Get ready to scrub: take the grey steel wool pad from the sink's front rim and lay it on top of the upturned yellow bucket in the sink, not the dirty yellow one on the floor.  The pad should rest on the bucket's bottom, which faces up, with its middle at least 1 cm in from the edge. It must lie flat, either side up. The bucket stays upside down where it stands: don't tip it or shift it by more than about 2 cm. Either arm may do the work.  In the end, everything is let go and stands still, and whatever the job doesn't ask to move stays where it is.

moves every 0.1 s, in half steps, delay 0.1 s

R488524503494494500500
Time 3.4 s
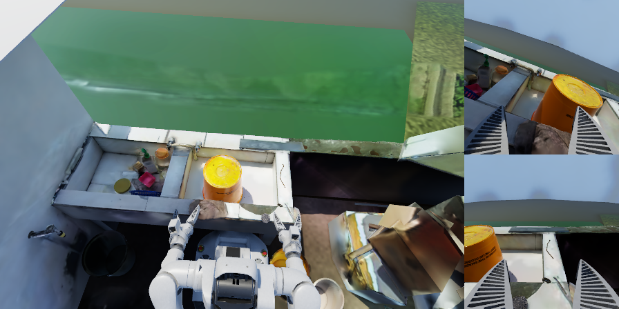C556 R583798363507538592600499493119e552757204 L449803371503540592595471509119e457756209

R478548505488488499500
R466576508482480497493
R459594511478474497494
R457606513474472498492
R459610515474472498495
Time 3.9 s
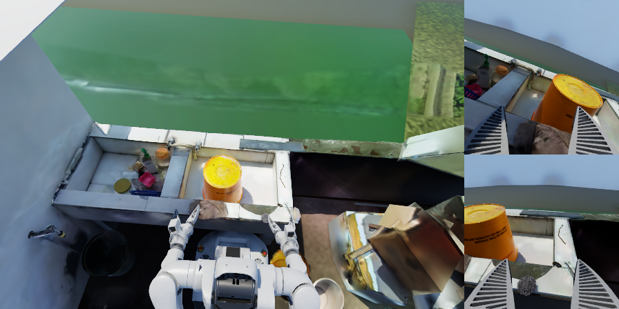C556 R575816364495552585600498508111e559766209 L449803371503540592595471509119e457756209

R467602514478472497493
R475594514480474497500
R485570511484482497500
R489550509488486497500
R488524505494492500500
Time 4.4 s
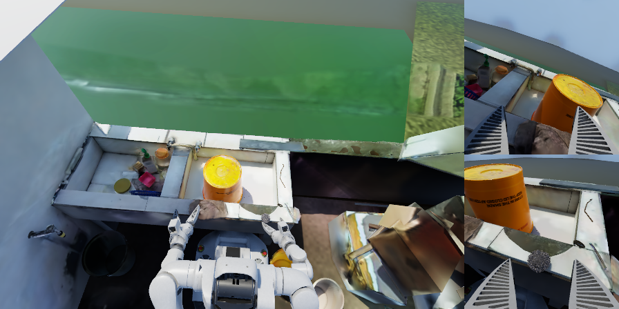C556 R569839365480567572596499528103e575780221 L449803371503540592595471509119e457756209

R494508504
R496500502
hold
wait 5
R495510514500500500491
R488520529500500500491
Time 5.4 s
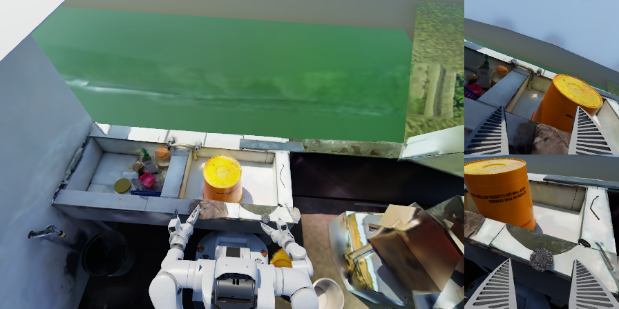C556 R568841366478568570595500530100e577782225 L449803371503540592595471509119e457756209

R487534541500500498487
R491542547502500498492
R495544540502502498489
R498540532502502498494
R499530520502500498494
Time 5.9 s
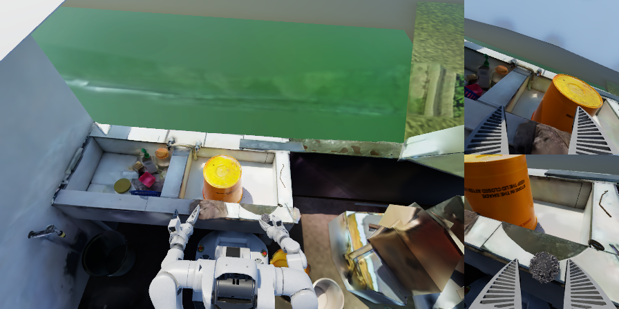C556 R564852375478568569595500530077e577787232 L449803371503540592595471509119e457756209

R501522514
R503512508
R504504506
R504498504
R502498502
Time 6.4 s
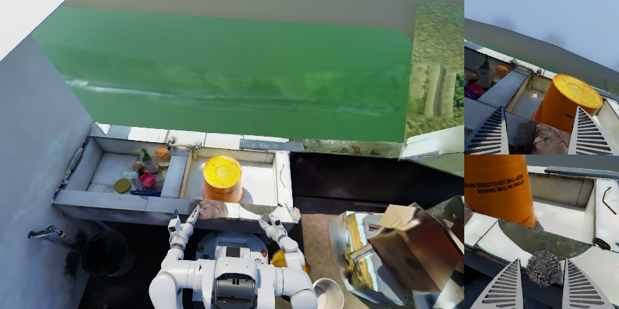C556 R564855377478568570595500530075e576788234 L449803371503540592595471509119e457756209

hold
hold
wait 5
R500500500500500500460
R500500500500500500460
R500500500500500500460
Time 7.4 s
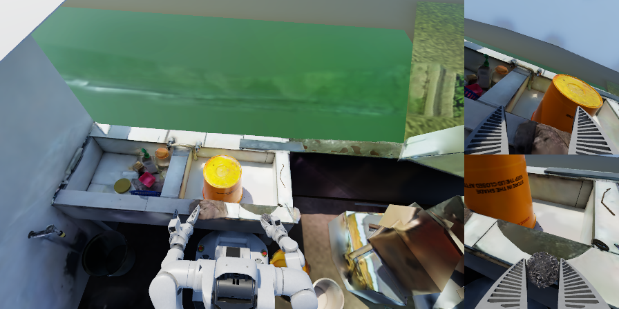C556 R564855377478568570595499530048e576788234 L449803371503540592595471509119e457756209

R500500500500500500462
R500500500500500500462
R500500500500500500462
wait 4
R500480500
R500458500
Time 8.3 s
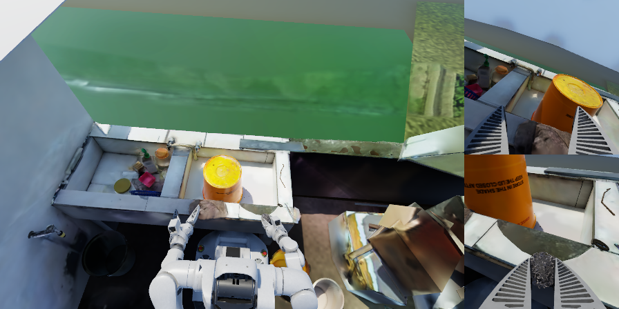C556 R563853377478568570595499530039e577789235 L449803371503540592595471509119e457756209

R500434502500496500490
R494418504
R483396519500494500490
R474384530500492502490
R457384553502492500490
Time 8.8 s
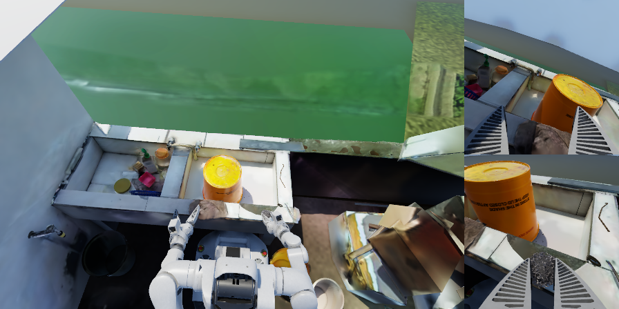C556 R561836378476569569594500533039e580791240 L449803371503540592595471509119e457756209

R458418555506494502490
R459432549502496500490
R444442560498496498490e625480656
R429436583496496494490e622470704
R407432608496494494490e582470737
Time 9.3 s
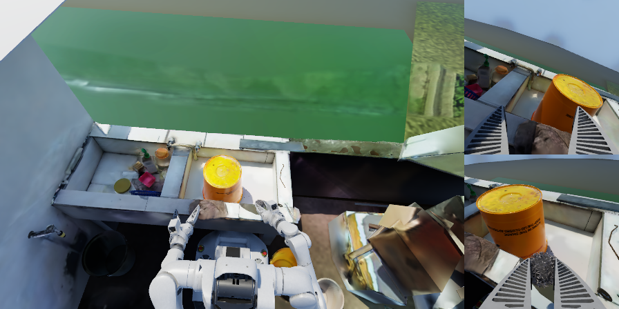C556 R549821388470566569592501538039e587795262 L449803371503540592595471509119e457756209

R392428629495492492490e541466754
R387432646497492492490e509460754
R388436658499492492490e483450736
R400444657505494492490e467446693
R409452640508496497490
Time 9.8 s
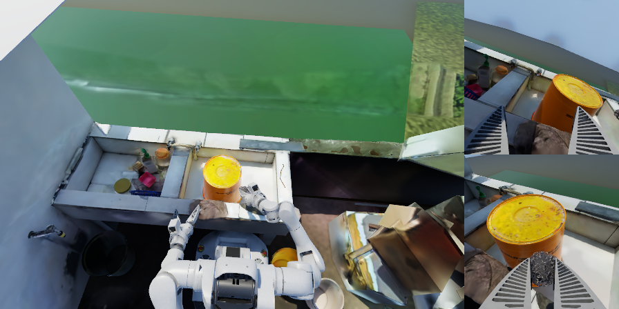C556 R524815410467570564589501545039e591790300 L449803371503540592595471509119e457756209

R409474616504494502490
R405486603502494502490e462450593
R416494590502494502490e471450578
R432492589504496502490
R444502568
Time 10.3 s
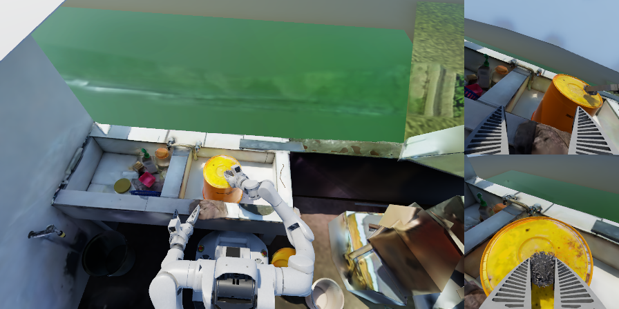C556 R502815434465569563587499549039e581780324 L449803371503540592595471509119e457756209

R451506549502496502490
R468510530e491480523
R485510521
R495502512
R500498506
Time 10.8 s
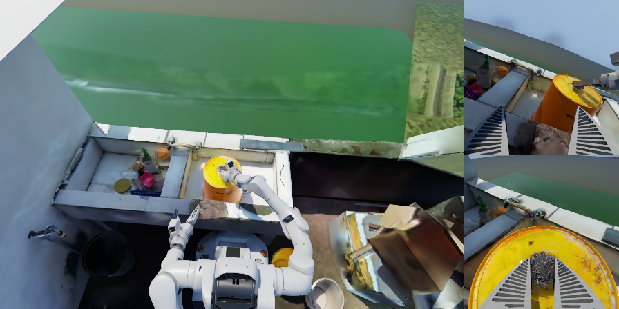C556 R494819443463568563586499551039e576775330 L449803371503540592595471509119e457756209

R500496502
R498496502
R498496502
R500496502
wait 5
R500500500500500500528
R500500500500500500528
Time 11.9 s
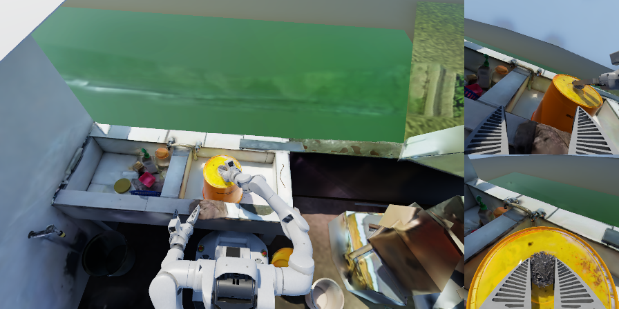C556 R494818444463568563586499551040e576775331 L449803371503540592595471509119e457756209

R500500500500500500526
R500500500500500500506
hold
hold
hold
R504484494500500500523
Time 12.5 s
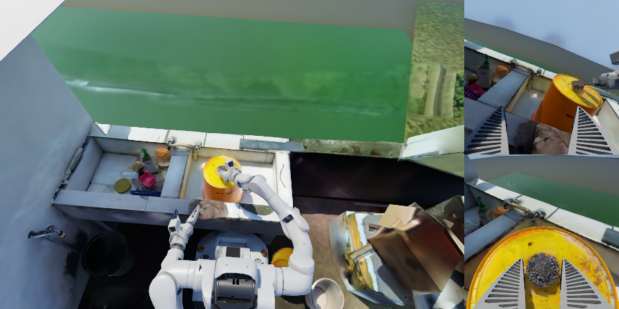C556 R494818444463568563586499551065e577775331 L449803371503540592595471509119e457756209

R509466485500500500523
R518444473500500500519
R523436460500500500509
R525440452498500498509
R525446450498498498506e532490502
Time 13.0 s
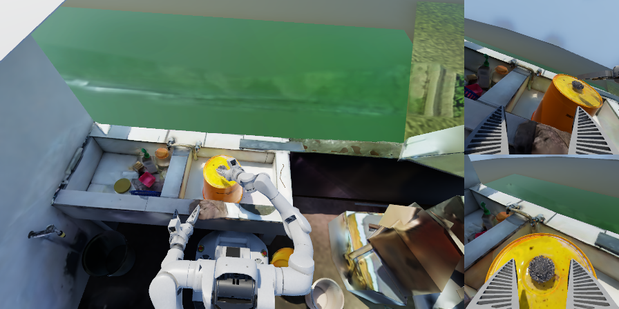C556 R498804437463568564586499551094e579774331 L449803371503540592595471509119e457756209

R517458459500498500506e542484505
R524464476
R513482489
R506492496e510494503
Re508494503
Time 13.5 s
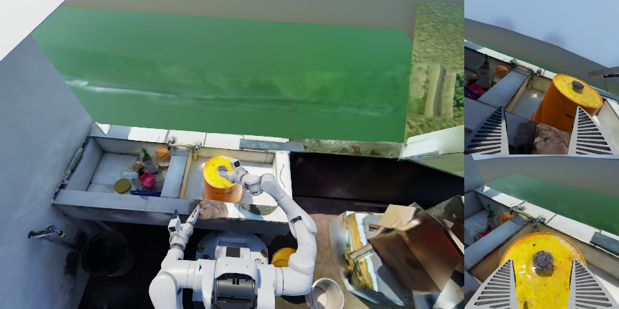C556 R501797431462568563586500551099e584772331 L449803371503540592595471509119e457756209

hold
hold
hold
hold
hold
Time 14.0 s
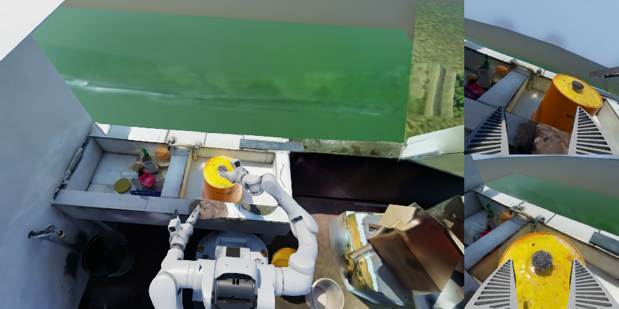C556 R501797431463568563586499551099e585772332 L449803371503540592595471509119e457756209

hold
hold
hold
hold
hold
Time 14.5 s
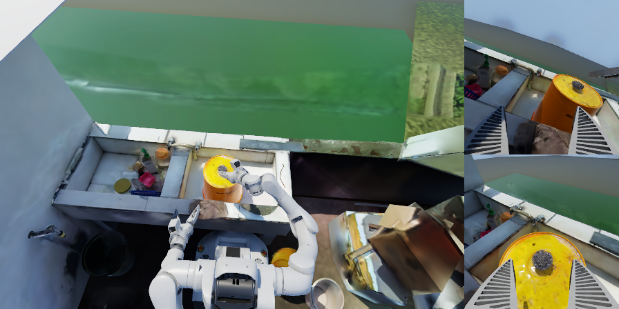C556 R501797431463568563586499551099e585772332 L449803371503540592595471509119e457756209

hold
hold
hold
hold
hold
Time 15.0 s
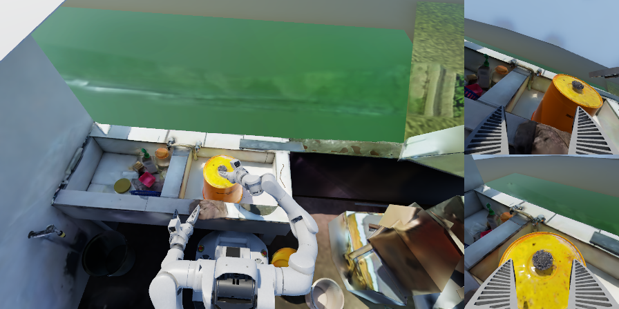C556 R501797431463568563586499551099e585772332 L449803371503540592595471509119e457756209

done
